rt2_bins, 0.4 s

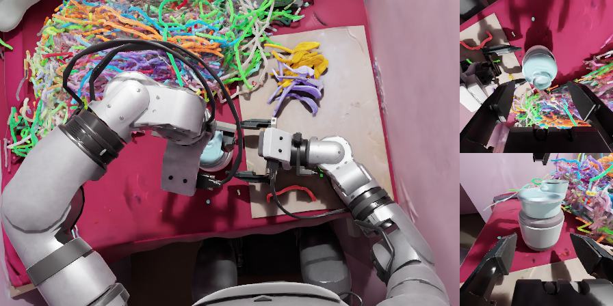R 256 30 48, 19 96 -20, 98 -20 -2, 80. L 265 74 137, -1 1 -100, 32 95 1, 80. Camera 156 -17 718, 14 8 -99, -10 -99 -10

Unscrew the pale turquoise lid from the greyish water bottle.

0 129 137 126 128 128 128 0 126 130 111 128 128 128 0
